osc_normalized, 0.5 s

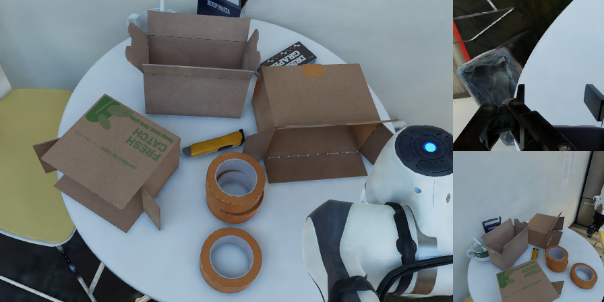R 391 -170 116, 4 -23 -97, 40 90 -19, 66. Camera 152 183 824, 50 -14 -85, -7 -99 12

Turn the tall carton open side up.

[0.289, 0.039, 0.177, 0.205, -0.198, -0.441, -0.42]
